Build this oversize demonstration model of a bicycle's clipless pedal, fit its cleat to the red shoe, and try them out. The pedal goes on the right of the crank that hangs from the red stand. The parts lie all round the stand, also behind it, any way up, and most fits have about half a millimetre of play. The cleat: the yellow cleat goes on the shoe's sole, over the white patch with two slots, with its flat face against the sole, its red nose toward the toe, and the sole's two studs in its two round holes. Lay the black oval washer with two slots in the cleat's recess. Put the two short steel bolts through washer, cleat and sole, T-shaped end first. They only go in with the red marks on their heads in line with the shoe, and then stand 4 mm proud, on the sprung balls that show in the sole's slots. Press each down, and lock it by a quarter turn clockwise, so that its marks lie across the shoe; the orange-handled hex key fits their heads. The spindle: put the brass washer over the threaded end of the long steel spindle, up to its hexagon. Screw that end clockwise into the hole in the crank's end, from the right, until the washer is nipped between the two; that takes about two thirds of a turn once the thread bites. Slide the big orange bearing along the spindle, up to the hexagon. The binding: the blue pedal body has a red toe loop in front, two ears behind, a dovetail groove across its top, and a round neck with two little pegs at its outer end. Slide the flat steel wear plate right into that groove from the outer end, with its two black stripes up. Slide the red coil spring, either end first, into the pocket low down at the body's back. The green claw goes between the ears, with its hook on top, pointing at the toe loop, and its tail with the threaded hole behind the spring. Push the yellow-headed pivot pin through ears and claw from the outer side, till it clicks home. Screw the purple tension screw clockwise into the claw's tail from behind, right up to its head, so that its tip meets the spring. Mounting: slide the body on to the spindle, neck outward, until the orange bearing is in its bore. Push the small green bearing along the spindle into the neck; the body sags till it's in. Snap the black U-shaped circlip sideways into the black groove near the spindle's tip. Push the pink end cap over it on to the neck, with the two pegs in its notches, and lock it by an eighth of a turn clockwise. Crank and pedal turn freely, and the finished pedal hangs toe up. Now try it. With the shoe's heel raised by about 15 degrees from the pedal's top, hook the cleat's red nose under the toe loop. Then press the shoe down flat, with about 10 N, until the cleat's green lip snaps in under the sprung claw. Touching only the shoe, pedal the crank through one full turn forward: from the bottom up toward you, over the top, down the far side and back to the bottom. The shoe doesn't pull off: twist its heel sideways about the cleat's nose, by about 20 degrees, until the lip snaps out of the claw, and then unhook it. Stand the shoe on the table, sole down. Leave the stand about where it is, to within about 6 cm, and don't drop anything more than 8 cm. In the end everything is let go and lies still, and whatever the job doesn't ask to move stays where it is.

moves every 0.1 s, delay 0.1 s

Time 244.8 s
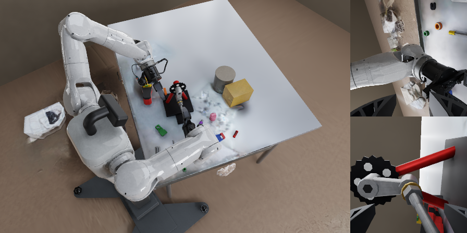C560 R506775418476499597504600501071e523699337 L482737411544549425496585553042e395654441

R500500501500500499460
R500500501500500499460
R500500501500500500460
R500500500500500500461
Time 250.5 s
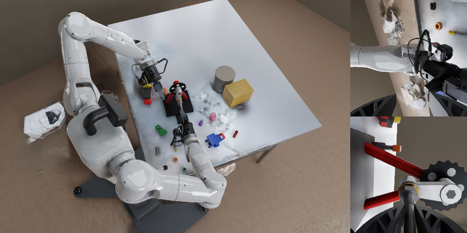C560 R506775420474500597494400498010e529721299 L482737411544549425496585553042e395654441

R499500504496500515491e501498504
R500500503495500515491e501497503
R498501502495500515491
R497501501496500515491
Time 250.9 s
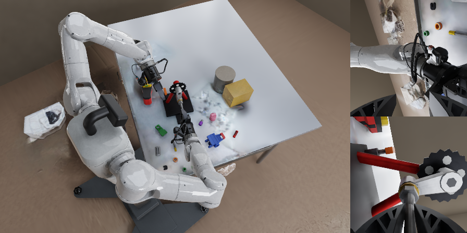C560 R506775420475500597515401503010e529721300 L482737411544549425496585553042e395654441

R497501500496500516491
R499501499496500516491
R499500499496499515491
R499500499496499515491
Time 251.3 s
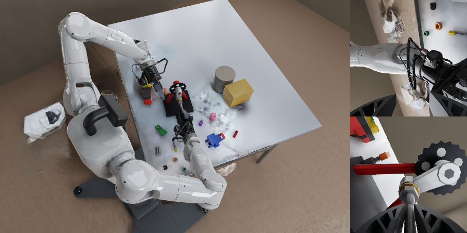C560 R506775420475500597537408509010e529722299 L482737411544549425496585553042e395654441

R500501501496500516491
R499501503496501516491
R499501504496500515491
R498500503496500515491
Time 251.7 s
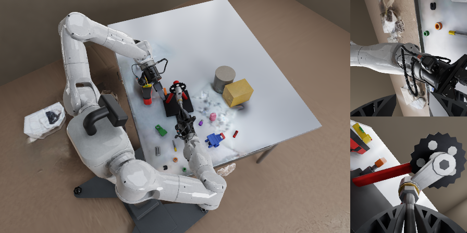C560 R506775420475499597560421515010e529722298 L482737411544549425496585553042e395654441

R498500501496500515491
R498500500496499515491
R498500500496499515491
R500500500496500516491
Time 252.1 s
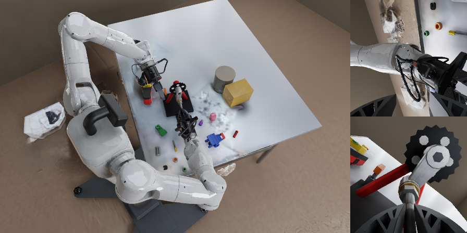C560 R506775420475500597576438520010e529722298 L482737411544549425496585553042e395654441

R500500500496500516491
R500500501496500515491
R501500501496500515491
R501500500496500515491
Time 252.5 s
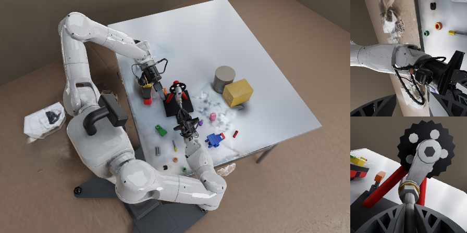C560 R505775420475500597588459523010e529722298 L482737411544549425496585553042e395654441

R501500500496500515491
R501500501496500515491
R501500502496500514491
R502501502496501514491
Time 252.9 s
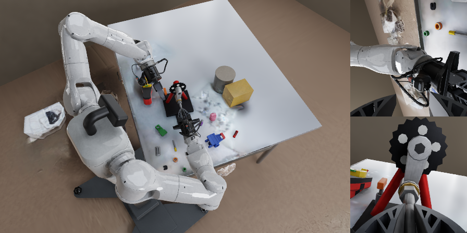C560 R505775420474500597595482525010e529722298 L482737411544549425496585553042e395654441

R500500500500500500491
R500500500500500500491
R500500500499500504491
hold
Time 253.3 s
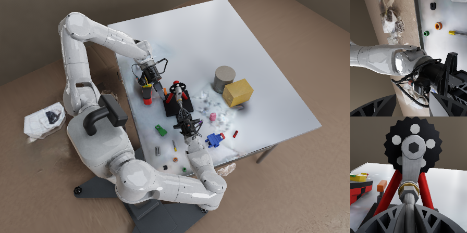C560 R506775421475500597596490525010e529722298 L482737411544549425496585553042e395654441

hold
hold
R501500500498500506491
R501500501497500512491
R501501501496501514491
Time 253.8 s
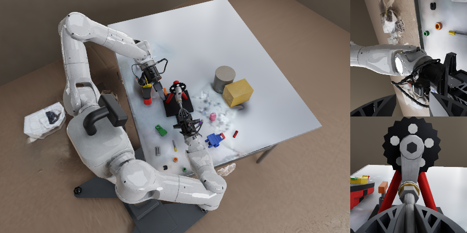C560 R505775420474500597597497526010e529722298 L482737411544549425496585553042e395654441

R500500500500500500491
R500500500500500500491
R500500500499500504491
hold
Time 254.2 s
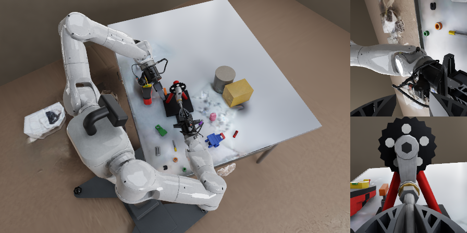C560 R505775421475500597597505525010e529722298 L482737411544549425496585553042e395654441

hold
hold
R500500500499500506491
R501501501497500511491
R502501501497500512491
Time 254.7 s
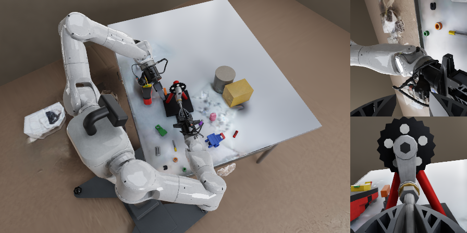C560 R505775420474499597596512525010e529723297 L482737411544549425496585553042e395654441

R502501501496501512491
R500500500500500500491
R500500500500500500491
R500500500499500503491
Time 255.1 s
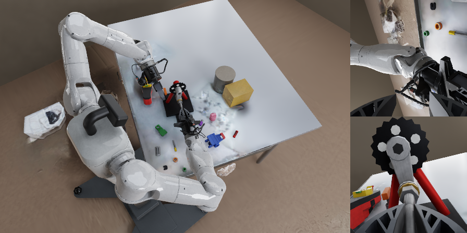C560 R506775421475500597594522525010e528723297 L482737411544549425496585553042e395654441

hold
hold
hold
R500500500500500500514
R500500500500500500514
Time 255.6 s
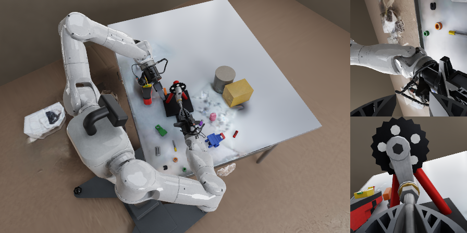C560 R505775421475500597594523525011e528724297 L482737411544549425496585553042e395654441

R500500500500500500511
hold
hold
hold
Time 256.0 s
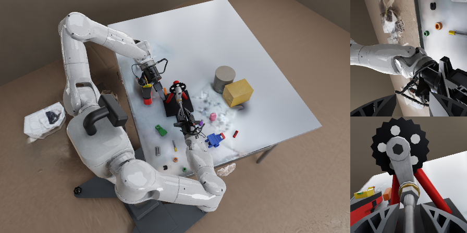C560 R505775421474500597594523525023e528723297 L482737411544549425496585553042e395654441

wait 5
R502501495
R503501490
R504500486
R503500486
R503500486
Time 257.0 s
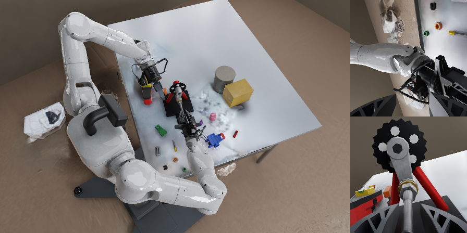C560 R507775417475500597594524525023e528723294 L482737411544549425496585553042e395654441

R503500485
R502500488
R502500489
R502499487
